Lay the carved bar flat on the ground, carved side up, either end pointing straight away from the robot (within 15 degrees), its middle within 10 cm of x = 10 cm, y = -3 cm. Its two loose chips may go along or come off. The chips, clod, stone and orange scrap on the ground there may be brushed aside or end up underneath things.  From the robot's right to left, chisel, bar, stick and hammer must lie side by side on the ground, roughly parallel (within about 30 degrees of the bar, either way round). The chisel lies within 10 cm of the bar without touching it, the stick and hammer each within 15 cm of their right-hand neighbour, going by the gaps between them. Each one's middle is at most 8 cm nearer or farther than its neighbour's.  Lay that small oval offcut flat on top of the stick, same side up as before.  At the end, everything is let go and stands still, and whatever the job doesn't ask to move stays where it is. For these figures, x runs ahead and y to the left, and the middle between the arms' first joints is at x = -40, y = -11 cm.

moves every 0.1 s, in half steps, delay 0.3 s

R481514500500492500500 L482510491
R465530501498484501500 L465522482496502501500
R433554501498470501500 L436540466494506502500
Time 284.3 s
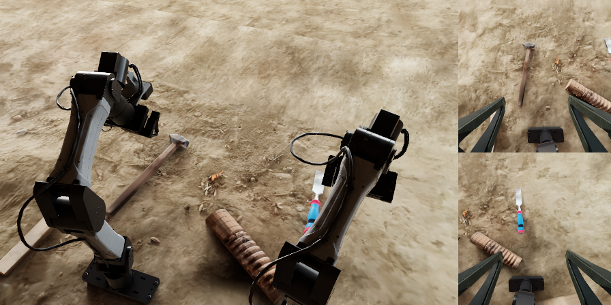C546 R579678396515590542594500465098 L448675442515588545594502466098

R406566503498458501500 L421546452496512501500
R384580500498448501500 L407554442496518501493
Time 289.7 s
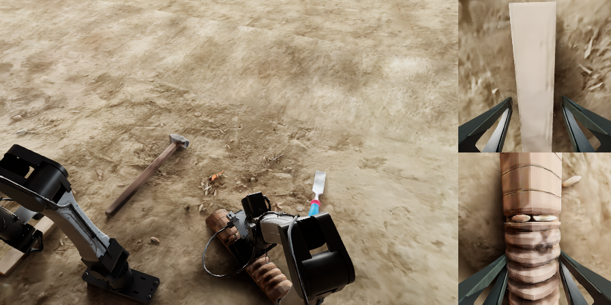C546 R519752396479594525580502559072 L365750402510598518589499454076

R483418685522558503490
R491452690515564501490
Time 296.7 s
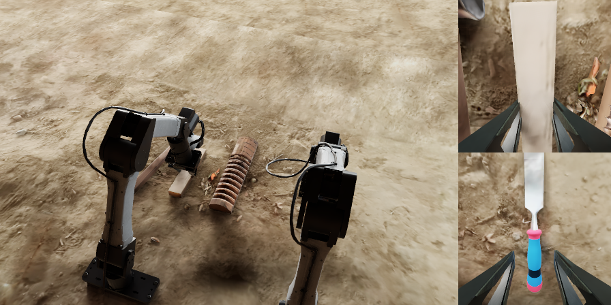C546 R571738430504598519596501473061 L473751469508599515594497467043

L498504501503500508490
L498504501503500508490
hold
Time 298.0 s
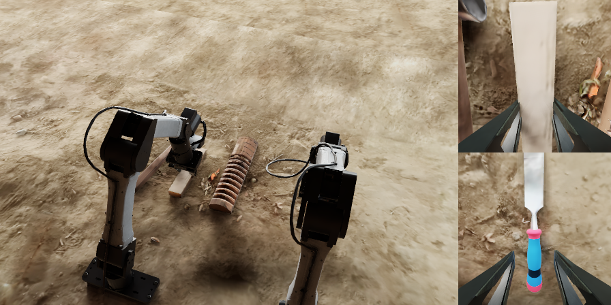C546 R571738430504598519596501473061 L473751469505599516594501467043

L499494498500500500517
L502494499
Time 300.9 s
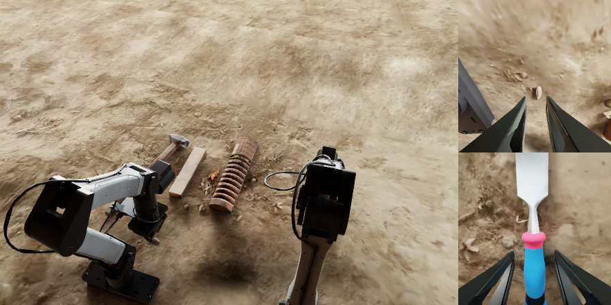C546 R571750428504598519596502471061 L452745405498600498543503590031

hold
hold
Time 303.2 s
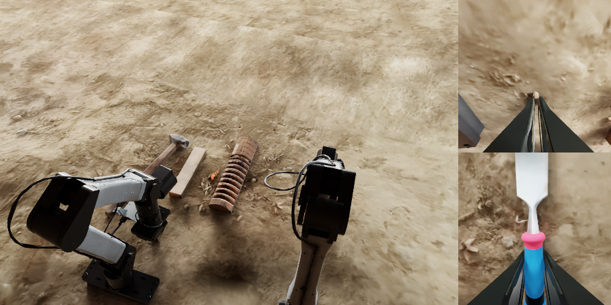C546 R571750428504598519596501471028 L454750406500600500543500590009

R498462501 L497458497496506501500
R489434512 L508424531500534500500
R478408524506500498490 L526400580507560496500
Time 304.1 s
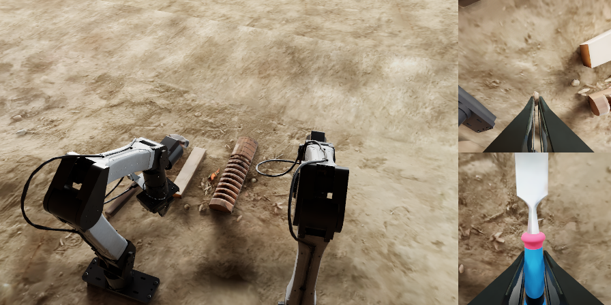C546 R562739434504599516596500473028 L460737422499600498574502567009

R412498573509514497490 L539500662502616499500
R422506570512512498490 L534504655502612499500
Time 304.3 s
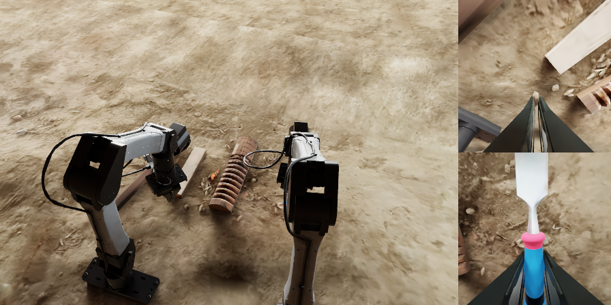C546 R553739440504599517596501473028 L464737435499600498590502544009

R452520547510510499490 L522526617500592500500
R477528533510510499490 L513546584502572499500
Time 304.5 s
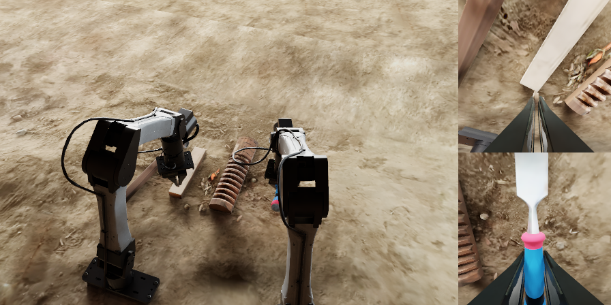C546 R545741445505599515596500472028 L468737449499600499598501518009

R494522521508508497490 L499550542499546503500
R497520511505506496490 L494542527501526502500
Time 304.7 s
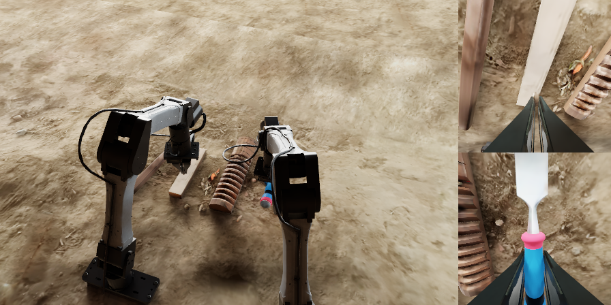C546 R539744450505599516595500470028 L472738461499600499600501492009

R499520503 L492528521502514499500
R497520499 L490524516500508500500
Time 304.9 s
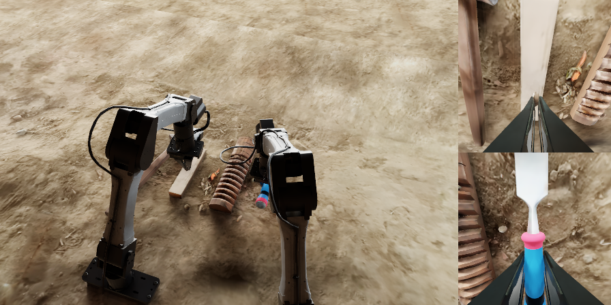C546 R538747452505598517595501469028 L473741465499600498598501478009

R497510497 L487524506
R497504497 L487524504
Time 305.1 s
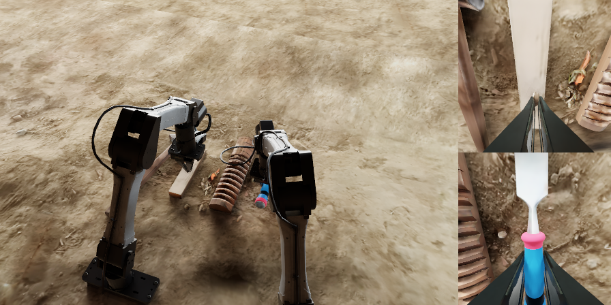C546 R538749453505598519594501467028 L474744467499600499595501470009

R496502495 L487520504
R496502495 L487520504
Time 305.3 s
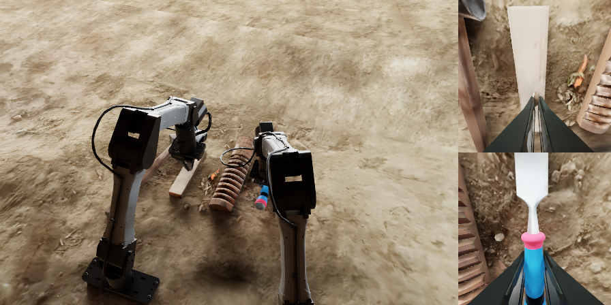C546 R538751453506598519594501467028 L474744468499600500595501469009

R496502495 L487518504
R496502495 L487518504
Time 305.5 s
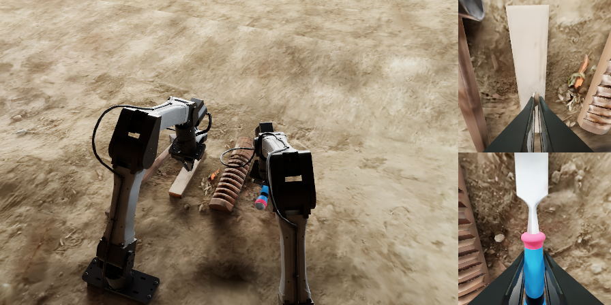C546 R538751454506598519594501467028 L474745468499600500595501468009

R496500495 L491514503
R496500495 L497506503
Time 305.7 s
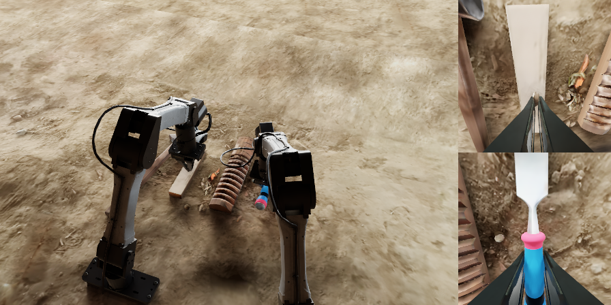C546 R538751454506598519594501467028 L474745468499600500595501468009

R496498495 L497504503
R496498495 L497504503
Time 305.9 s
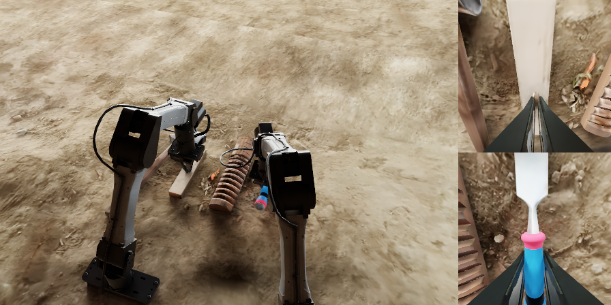C546 R538751454507598520594500467028 L473747468499600498595501468009

R499498496 L497504503
R499498496 L497504503
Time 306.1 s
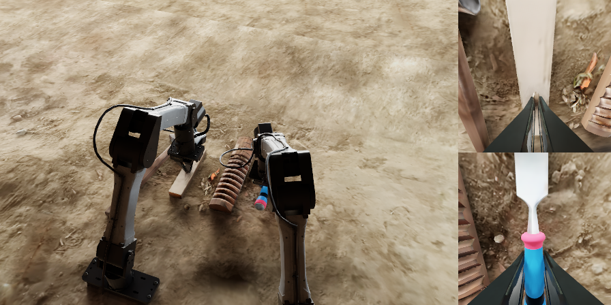C546 R538751454507598520594500466028 L473747468499600498594500467009

R499498496 L499502503
R499498496 L499502503
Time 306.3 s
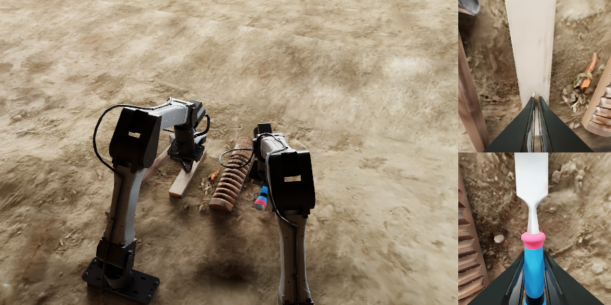C546 R538752454507598520594500466028 L473747468499600498594500467009

R499498496
R499498496
R499498496
R499498496
R497498499
hold
R498496501
R498496501
R498496501
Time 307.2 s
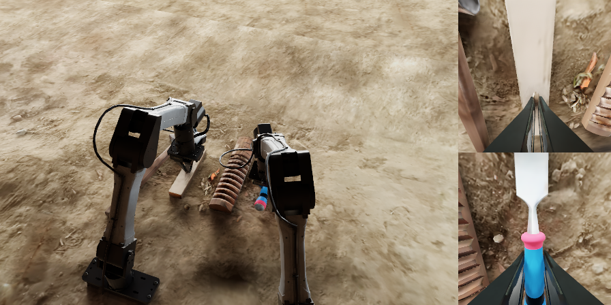C546 R538752453507598519594500466028 L473747468499600498594500467009

R501496502
R499496503
R501496502503500501521 L499502503501498502513
R501496502503500501521 L499502503501498502513
R501496502503500501517 L501502502501498502508
R501490508
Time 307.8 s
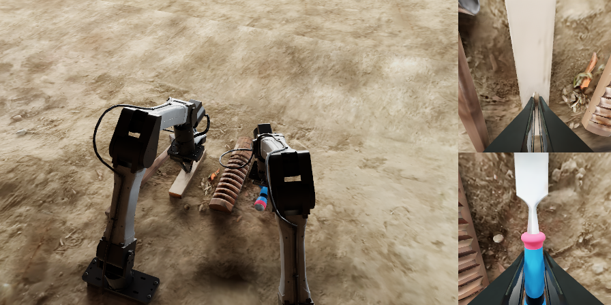C546 R538752453507598519594499466029 L473747468499600498594500467011

R501490508
R501494508
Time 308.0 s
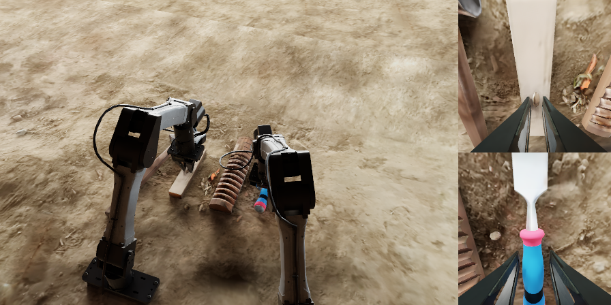C546 R537753452507598518594500466047 L473747469499600498594500467021

R501476508 L500480500
R500456506 L500458500
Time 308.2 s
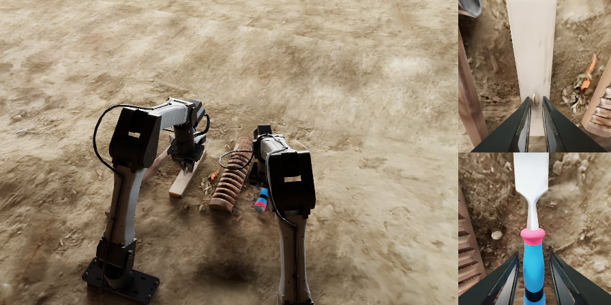C546 R537752452507598518594500466047 L473747469499600498594500467021

R503414508 L499418503
R502378518508500499500 L500380506506498498500
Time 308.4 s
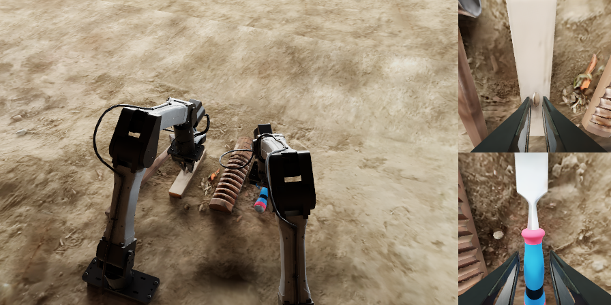C546 R537751452507598519594500466047 L473747469499600498594500467021

R518360504513500500500 L475362506509498497500
R536362482513500500500 L448352502513500496500
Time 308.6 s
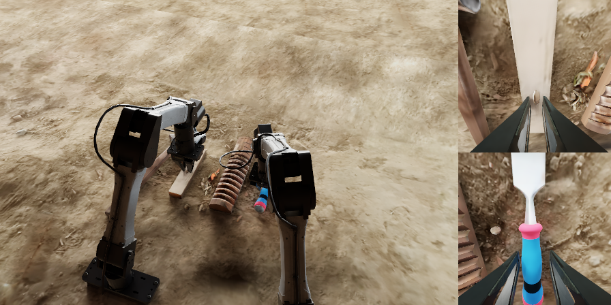C546 R537750450507599515594499466047 L472745468498600495594500467021

R562396446508500499500 L410370490515500495500
R587430425506498500500 L387386484519502494500
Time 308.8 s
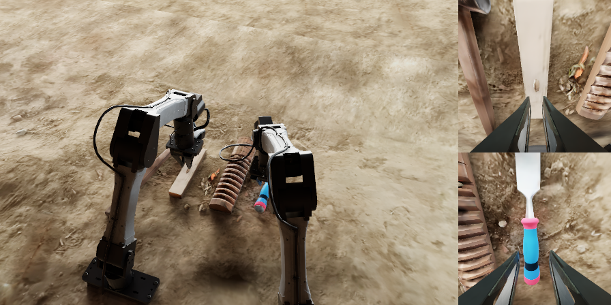C546 R538740449507599515594499466047 L471739467497600492595501467021

R593466411 L384410475515506495500
R582486416 L393434462508508499500
